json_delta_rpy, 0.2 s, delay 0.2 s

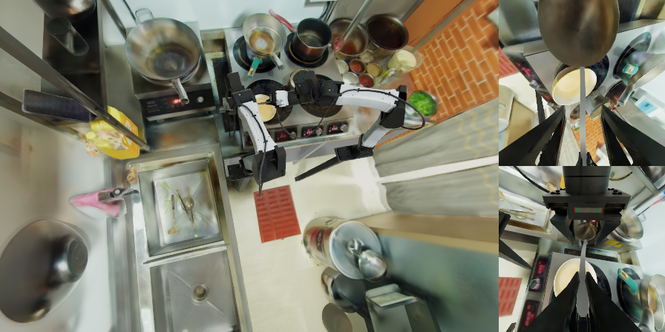R 240 182 565, 30 74 -61, 89 2 46, 11. L 266 269 526, 43 -37 -82, 87 -5 48, 50. Camera -185 423 1288, 21 -13 -97, -19 -98 9

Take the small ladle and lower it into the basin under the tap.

{"right": {"grip": 0.00}, "left": {"position": {"x": 2.3, "y": -1.8, "z": -4.3}}}
